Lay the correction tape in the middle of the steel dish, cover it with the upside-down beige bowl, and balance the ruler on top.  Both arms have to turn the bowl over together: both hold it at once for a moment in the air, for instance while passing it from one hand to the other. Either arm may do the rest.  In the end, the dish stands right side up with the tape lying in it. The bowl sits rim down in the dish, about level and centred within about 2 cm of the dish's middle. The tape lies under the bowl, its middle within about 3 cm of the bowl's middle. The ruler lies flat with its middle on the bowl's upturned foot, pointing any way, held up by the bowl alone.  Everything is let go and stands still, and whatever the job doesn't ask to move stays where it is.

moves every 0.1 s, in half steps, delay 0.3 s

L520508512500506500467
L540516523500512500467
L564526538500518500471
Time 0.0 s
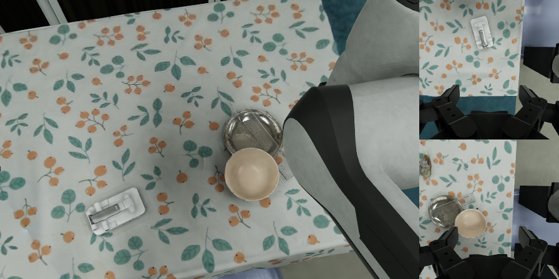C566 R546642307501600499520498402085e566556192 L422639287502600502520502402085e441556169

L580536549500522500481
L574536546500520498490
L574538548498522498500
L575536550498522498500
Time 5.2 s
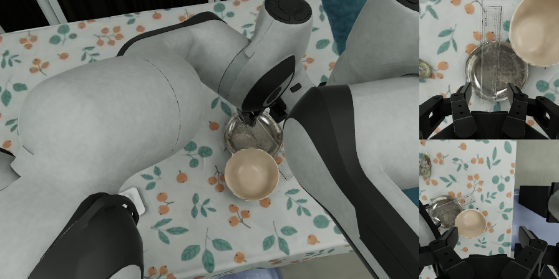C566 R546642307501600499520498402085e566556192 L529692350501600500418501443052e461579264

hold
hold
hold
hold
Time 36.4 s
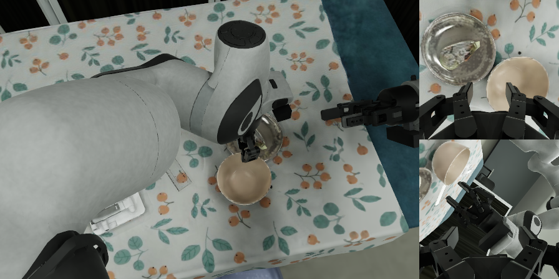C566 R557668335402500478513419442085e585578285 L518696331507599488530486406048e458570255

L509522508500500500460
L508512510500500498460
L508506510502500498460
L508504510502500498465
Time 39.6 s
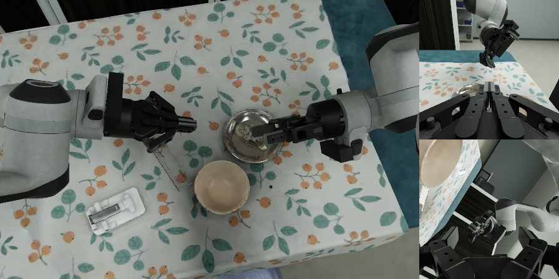C566 R519668325403501475513418445085e570568279 L490671333597524504505495400001e418566252

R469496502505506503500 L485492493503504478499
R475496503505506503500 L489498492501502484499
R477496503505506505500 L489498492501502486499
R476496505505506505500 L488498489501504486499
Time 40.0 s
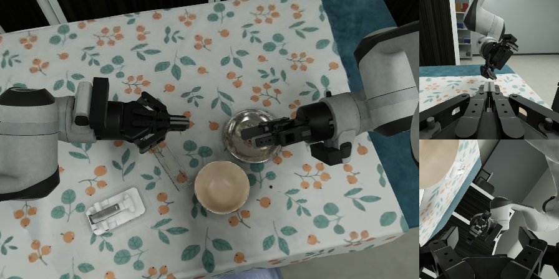C566 R515668324403501475513418445085e568567278 L488669334599511503503498400001e412570255

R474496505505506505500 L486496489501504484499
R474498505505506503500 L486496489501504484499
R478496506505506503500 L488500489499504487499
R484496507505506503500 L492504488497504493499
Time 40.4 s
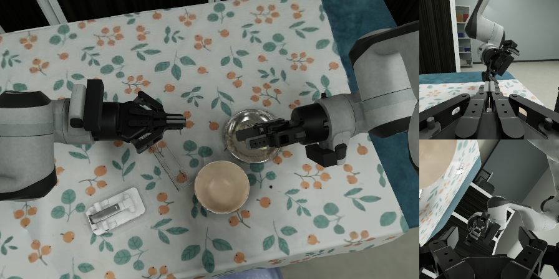C566 R513668324403501476513418445085e567566278 L487668334600505503503500400001e410572256

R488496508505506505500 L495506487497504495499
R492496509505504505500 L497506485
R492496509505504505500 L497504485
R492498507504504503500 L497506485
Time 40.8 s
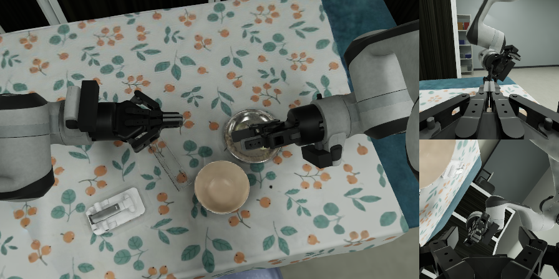C566 R511668323403502476513418445085e567566277 L485667335600500503503501400001e408574257

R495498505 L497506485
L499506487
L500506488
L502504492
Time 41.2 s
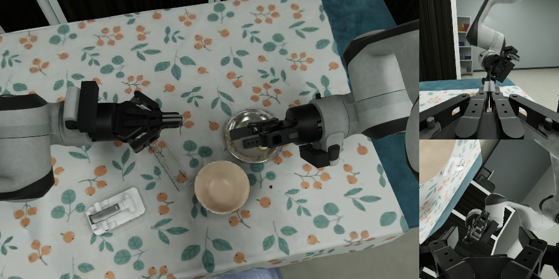C566 R510668324403501477513419443085e566566277 L485667334600498503503500400001e407575258

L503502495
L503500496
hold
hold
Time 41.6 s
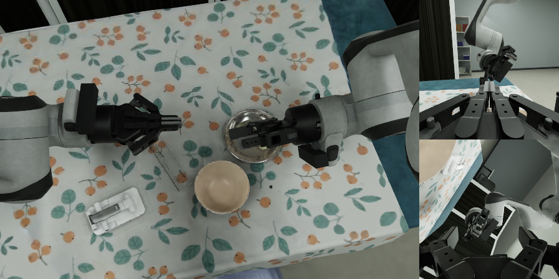C566 R510668324402500478513419443085e567566277 L485668333600499502502500400001e407575258

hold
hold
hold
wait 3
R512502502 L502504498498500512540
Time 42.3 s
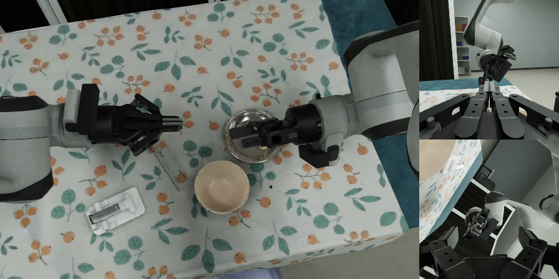C566 R510668324402500478513419443085e567566277 L485668333600499501501500400001e407575258

R522502504 L509510498496498520540
R535502507 L515518495493498533540
R547502510 L520524494491498543531
R559502510 L522528492489498553522
R567500510500494502500 L522530490488496559513
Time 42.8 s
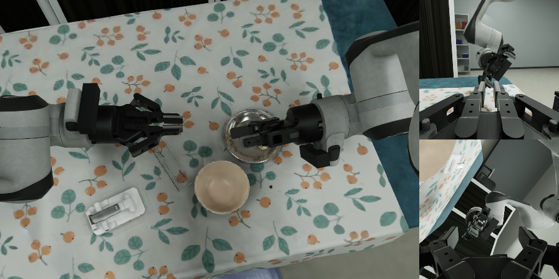C566 R511668325402500479512419442085e568566277 L486669333600503501501498400023e410573257

R571498511500492502500 L523530488487496561505
R571500513499492504500 L521530486487496563500
R571504513497492504500 L519532486487496563500
R571506513497490504500 L517532487487496561500
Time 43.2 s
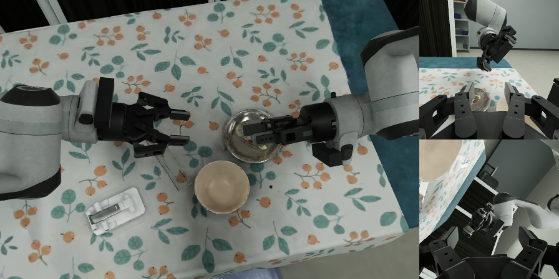C566 R519667327402502482510420441085e570566277 L490674332596527501503491400045e418567253

R571508513495490503500 L517534489487494561500
R571508513495490503500 L515534489487494561500
R569508512495490503500 L514534491488494559500
R565508512495490503500 L514532491488494559500
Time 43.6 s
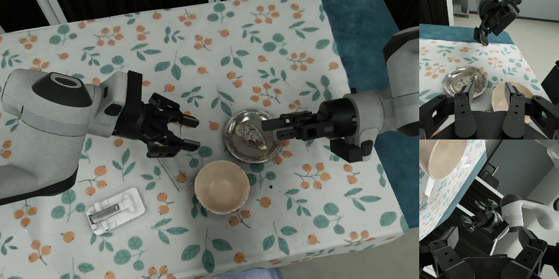C566 R528667329402502482509420441085e573567277 L494678331584554497507485401045e428561248

R557508510495490503500 L513532495490494557500
R551508509493490503500 L515532497490494557500
R538508504493490503500 L516532499490494557500
R526508501493490503500 L520530504491492555500
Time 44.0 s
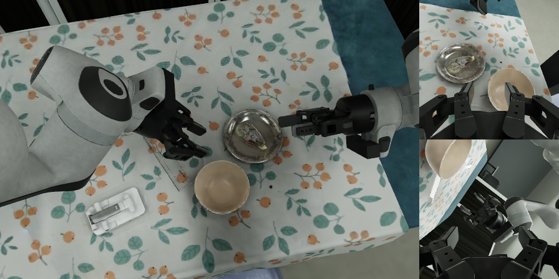C566 R536667331402502482509421440085e576569279 L497683328565576492512480403045e435559246

R517508497493490503500 L521528508491492553500
R513508497493490503500 L522528513494492548500
R513506495494490501500 L519526516495494536500
R513506495494490501500 L518528514494496527500
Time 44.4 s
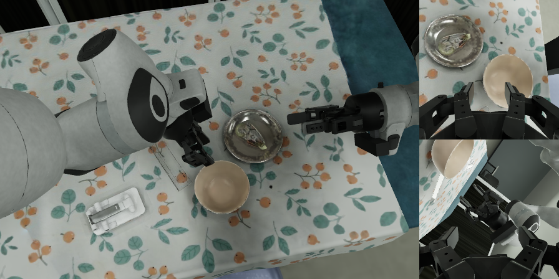C566 R539667332402501483510421440085e578570280 L499687325539591487520477405045e441559245

R513506499496492501500 L512530513491496525500
R508506500496494501500 L510532512490498527500
R504504501 L512526513492498519500
L514526513492498519500
